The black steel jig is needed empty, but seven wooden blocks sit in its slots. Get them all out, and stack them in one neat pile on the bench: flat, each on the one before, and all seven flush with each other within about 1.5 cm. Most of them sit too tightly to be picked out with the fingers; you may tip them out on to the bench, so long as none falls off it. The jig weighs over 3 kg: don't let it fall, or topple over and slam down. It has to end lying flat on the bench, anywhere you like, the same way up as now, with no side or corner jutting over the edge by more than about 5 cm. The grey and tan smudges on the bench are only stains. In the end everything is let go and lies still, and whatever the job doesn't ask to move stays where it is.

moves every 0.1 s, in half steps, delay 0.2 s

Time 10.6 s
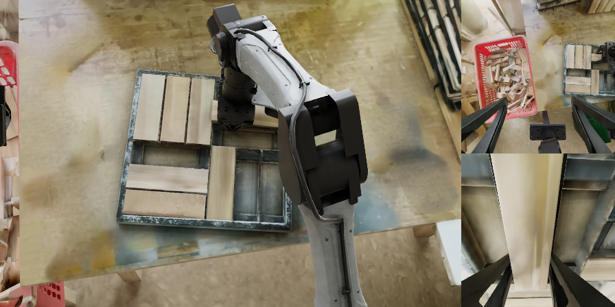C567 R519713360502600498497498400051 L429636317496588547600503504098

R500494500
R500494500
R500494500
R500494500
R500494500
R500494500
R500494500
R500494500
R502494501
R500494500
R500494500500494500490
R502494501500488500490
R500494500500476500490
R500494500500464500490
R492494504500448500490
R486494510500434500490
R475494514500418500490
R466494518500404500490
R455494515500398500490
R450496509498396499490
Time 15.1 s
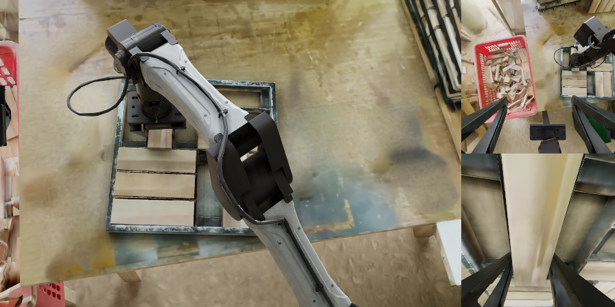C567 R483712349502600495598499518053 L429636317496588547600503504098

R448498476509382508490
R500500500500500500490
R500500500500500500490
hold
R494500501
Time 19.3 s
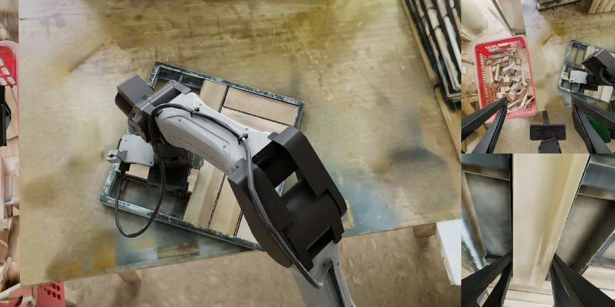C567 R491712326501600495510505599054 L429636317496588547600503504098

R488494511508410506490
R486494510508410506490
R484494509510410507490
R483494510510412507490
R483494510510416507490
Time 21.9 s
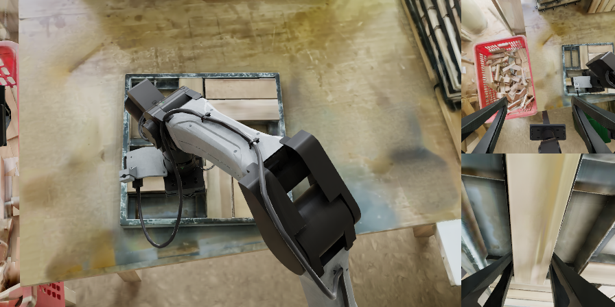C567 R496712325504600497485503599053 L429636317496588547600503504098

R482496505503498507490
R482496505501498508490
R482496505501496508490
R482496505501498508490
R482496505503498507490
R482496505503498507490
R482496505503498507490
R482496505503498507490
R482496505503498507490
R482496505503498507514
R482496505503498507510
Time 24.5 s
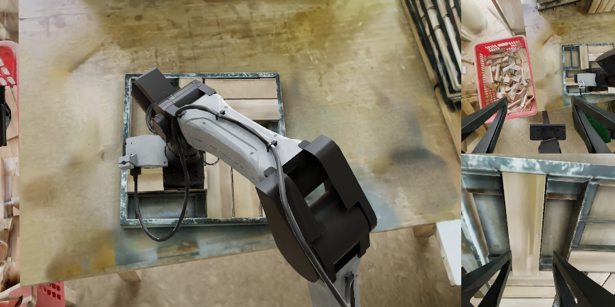C567 R495707327495600500490499600062 L429636317496588547600503504098

R517502490497504493460
R499494504502502501460
R498494503500502503460
R496494502502502501460
R496494502
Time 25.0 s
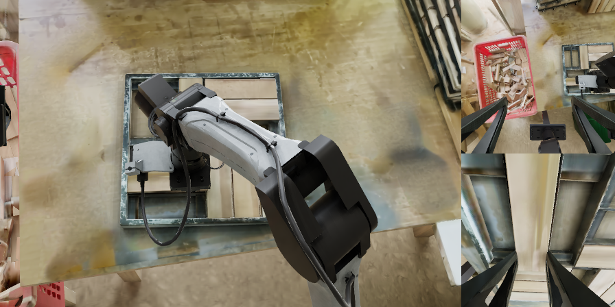C567 R498708325500600498492502600044 L429636317496588547600503504098

R495494504
R495494504
R495494504
R495494504
R495496504
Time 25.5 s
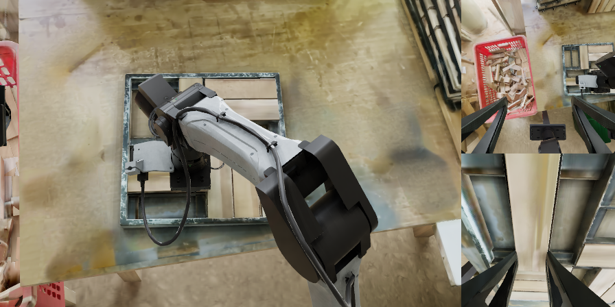C567 R498708325500600498493502600044 L429636317496588547600503504098

R495496504
R495496504
R495496504
R495496504
R495496504
R495496504
R495498504
R495452504
R495406504
R527416504502512504490
R559450495500524503490
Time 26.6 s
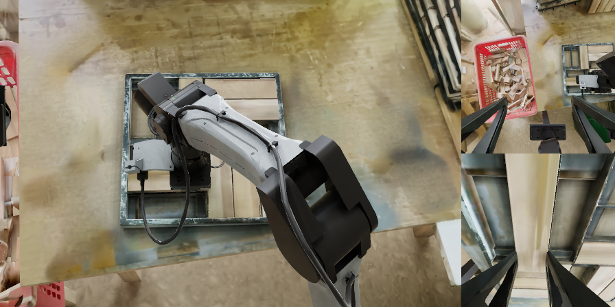C567 R497699327499600501493499600044 L429636317496588547600503504098

R583500479492528497490
R594530477486532495490
R589534481488534496490
R574524488493532500490
R571516493498534503490
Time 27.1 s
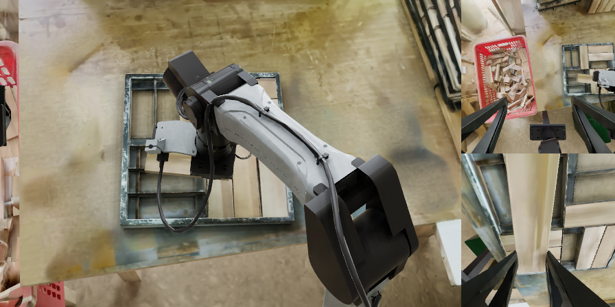C567 R511695326500600500510500599044 L429636317496588547600503504098

R571516496499534504490
R566518492498532503490
R569518495498534503490
R572518494498534503490
R566518492498530503490
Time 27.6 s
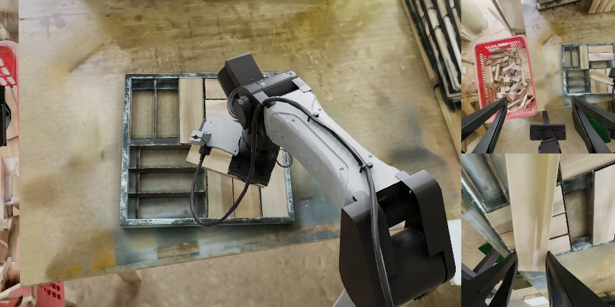C567 R529695326500600501535499594044 L429636317496588547600503504098

R571518493498532503490
R572518491498532506490
R567518491497530505490
R569518492498532506490
R567518491498532506490
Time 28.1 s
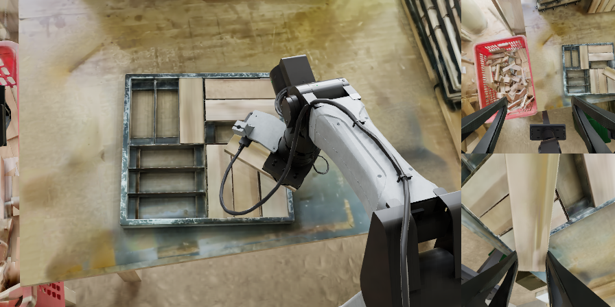C567 R544695325500600502554499584044 L429636317496588547600503504098

R561518489497530505490
R565516491498530506490
R567518491498532506490
R563518490498530506490
R566518490497530508490
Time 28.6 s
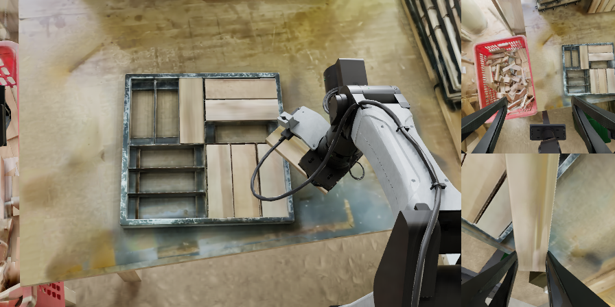C567 R560695325500600503571498570044 L429636317496588547600503504098

R566518492497532508490
R561518493498528506490
R562518495500530507490
R566518500500530507490
R562518502500530507490
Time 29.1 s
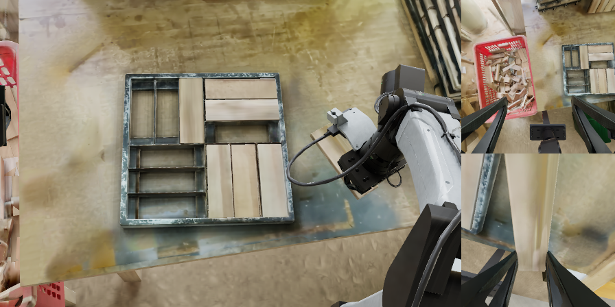C567 R575695323500600503585498552044 L429636317496588547600503504098

R567522505500530507490
R569528506500532507490
R564528506500530507490
R566532507500532507490
R565534509501530508490
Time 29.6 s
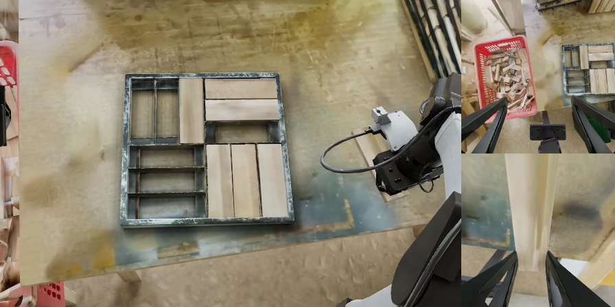C567 R591696322501600503595498531044 L429636317496588547600503504098

R563536507501528508490
R541534507501520508490
R530530509503516507490
R526528511503514507490
R529530511503514507490
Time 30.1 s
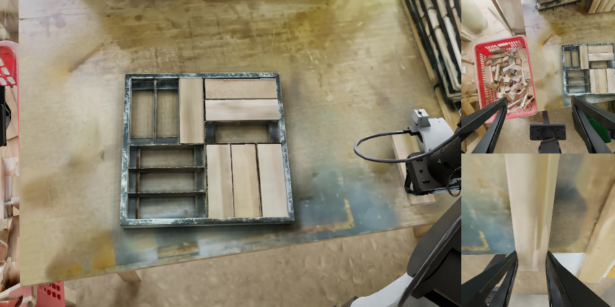C567 R603699321501600503599498514044 L429636317496588547600503504098

R529530508503514507490
R521530508501512508490
R516528509501510508490
R515528510501508508490
R513528509501508508490
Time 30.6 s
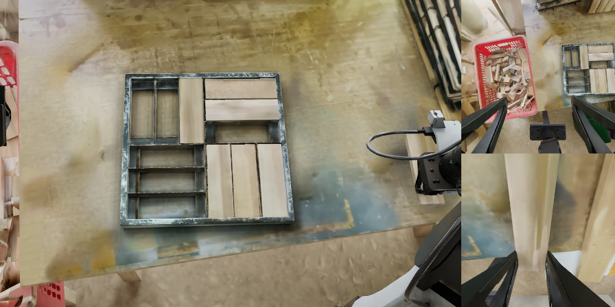C567 R609700322502600504600498506044 L429636317496588547600503504098

R514528508501508508490
R510526507503508507490
R505526506503506507490
R500524507503502507490
R497524508500502507490
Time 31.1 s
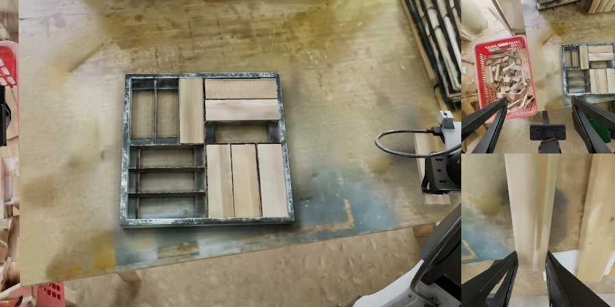C567 R612701321502600504600498502044 L429636317496588547600503504098

R495524507500502507490
R497524508500500507490
R498520506501500506490
R499512504
R499504502
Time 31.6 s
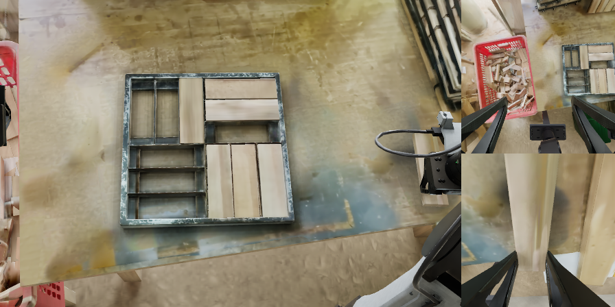C567 R612703322500600504600500501044 L429636317496588547600503504098

hold
R498502499
R498502496
R498502496
R498502496
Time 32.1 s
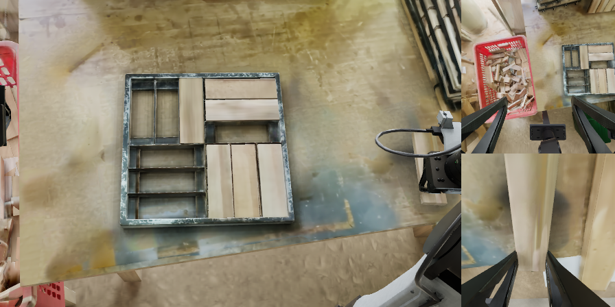C567 R612703323499600505600501501044 L429636317496588547600503504098

R498502496
R498502496
R498502496
R498502496
R498514496
R498522496
R500528497
R502526501
R505518503
R504514505
R504516505
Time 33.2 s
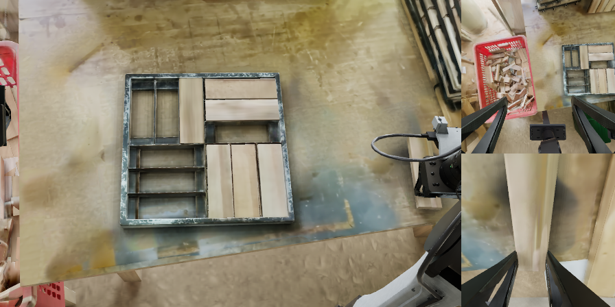C567 R611708322498600504600502501044 L429636317496588547600503504098

R503520502
R502520501
R502514501
R503506502
R503504502
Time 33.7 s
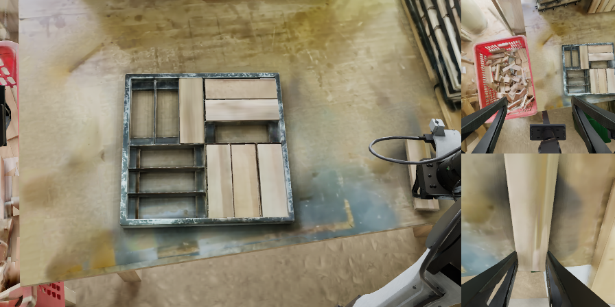C567 R611710322498600504600502501044 L429636317496588547600503504098

hold
R502502501500500500523
R500502500500500500523
R500502500500500500521
hold
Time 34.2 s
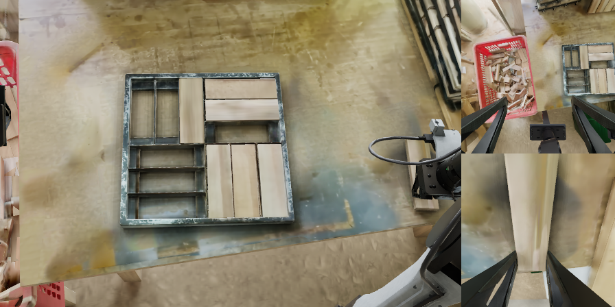C567 R612711323499600505600501501065 L429636317496588547600503504098

hold
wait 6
R500470500 L497496500503500495500
R500440500 L494494501505498489500
R500410500 L493490503509498484500
R504416505 L499490504509502487500
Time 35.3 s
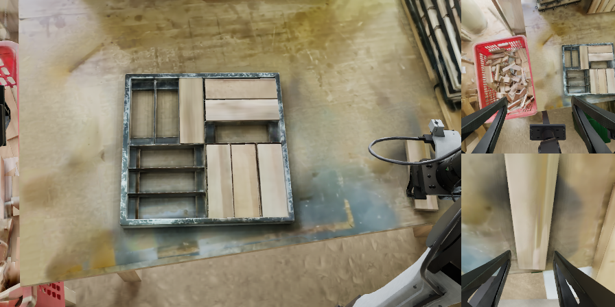C567 R611709322497600503600503501065 L427636317497588548600500507098

R477420508507500497500 L503488507510504485500
R447430509510500500500 L504488508513504485500
R425432516512500501500 L500486507513502482500
R433444516512498501500 L504488505512504486500
R427458517512500501479 L505488506510504485500
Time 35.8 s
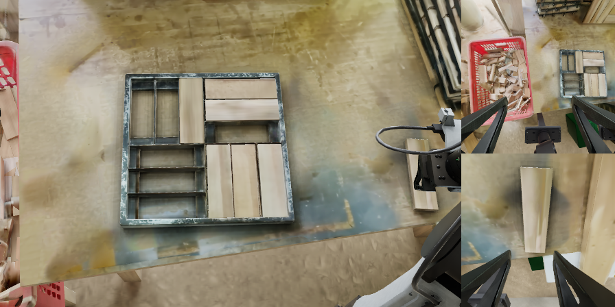C567 R608698324499600507600501501065 L426635317502586552599492509098

R423470517513504502479 L505486506513504485500
R410472520516504501488 L501486506514504480500
R431470525517504500500 L504488505513504485500
R436470529521504498500 L505488506511506484500
R432476531521506498500 L507488507511506484500
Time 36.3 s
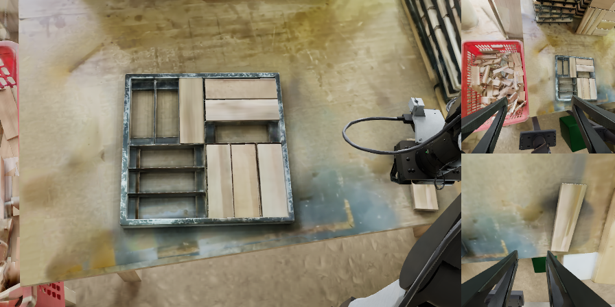C567 R592694325497599511600503504045 L424634318509582556598483510098

R417480532521504498500 L503486507513504482500
R434478532521504498500 L505488506510504485500
R438476533523506499500 L504488508511504484500
R434476532523508499500 L504488508513506482500
R422476536526506498500 L500488510514504480500
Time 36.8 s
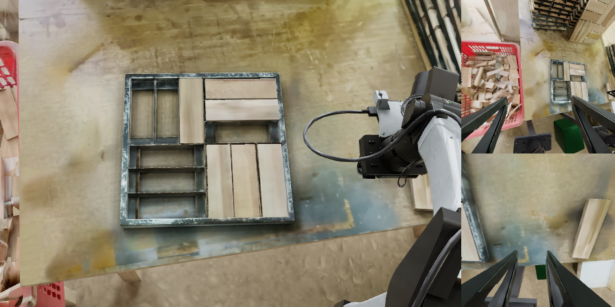C567 R577694329497598518600502505045 L424632318515577561596473510098

R436476533521504498500 L503492509511506484500
R441476532524508497500 L505494511510506482500
R439476535524510497500 L503494509511506481500
R424476535527508497500 L500492510512504479500
R440474534524506497500 L501494508510504482500
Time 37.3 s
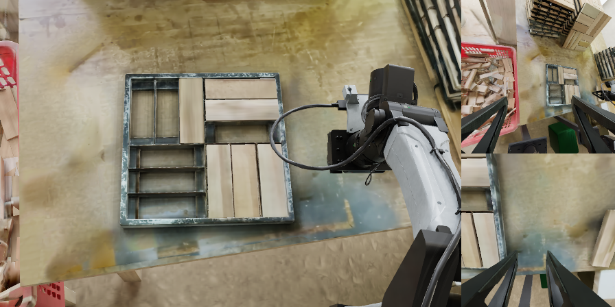C567 R563694331496597525600503506045 L423630318520573566593466509098

R444474534524508497500 L503492509510504482500
R440474537525510496500 L503492509511504481500
R427474539527510497500 L499490509512504479500
R442474535524508497500 L500492510511504481500
R445476537526510498500 L504496508509506487500
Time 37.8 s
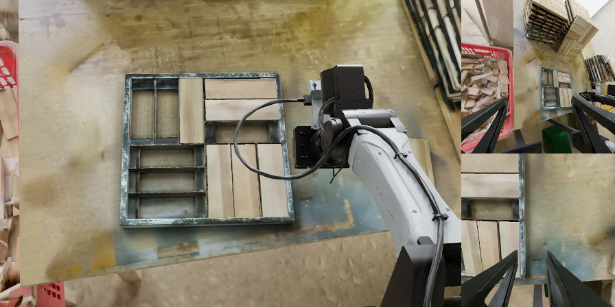C567 R548693335495595532600502508045 L421629319526567570590457508098

R439478538526510498500 L507496507507506490500
R424480542526508498500 L507498505505506493500
R439482535523508499500 L507498505503504495500
R441478542524510500500 L504498505503504495500
R434468549529510501500 L502500504
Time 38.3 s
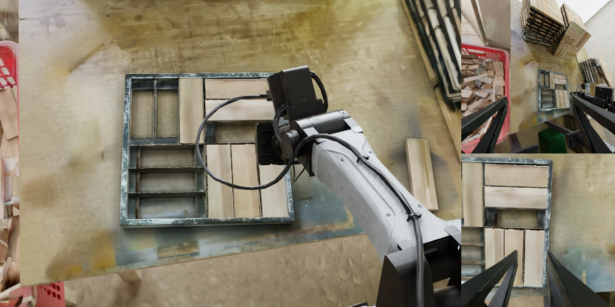C567 R534694337495592538600501510045 L421628319529564571588453507098

R416466551532508500500
R431464550529508501500
R433462551529510503500
R429460553529510503500
R416462554532510503500
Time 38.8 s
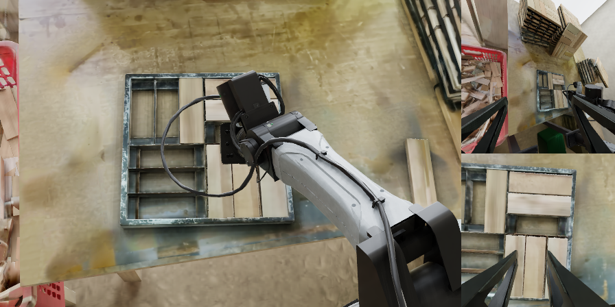C567 R520694341497589545600499509045 L422628320531562572587451505098

R426462546529508503500
R429462546529508503500
R427460549531510505500
R410458552533508506500
R424460542528506505500
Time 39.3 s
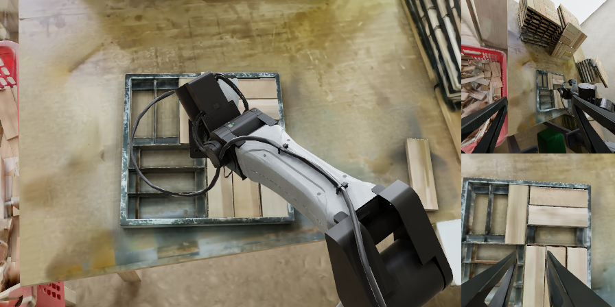C567 R508694344497586552600497509045 L422628320531562572587451505098

R427460542528508505500
R425458545530510506500
R409460546533508506500
R423460537528506505500
R425460538527508507500
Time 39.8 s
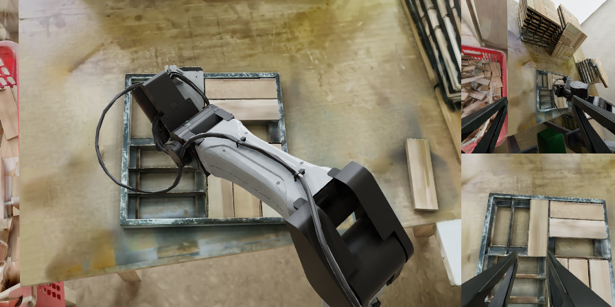C567 R492694349497581559599497510045 L422628320531562572587451505098

R423458541529508508500
R414460543530508506500
R427464532525506506500
R440474527524508504500
R451478525523508506500
